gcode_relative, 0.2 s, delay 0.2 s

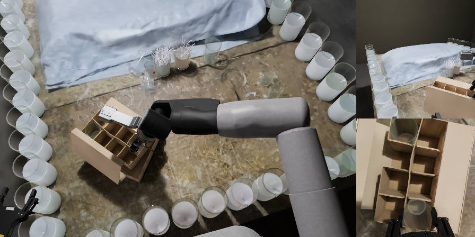R 468 97 157, 22 25 -94, 75 -66 0, 48. L 363 427 294, 90 -36 -26, -37 -93 0, 70. Camera 119 56 1093, 38 -11 -92, -29 -96 0

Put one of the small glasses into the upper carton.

T1 G91 G1 X0.0 Y0.0 Z0.0 A0.0 B0.0 C0.0 S70.4
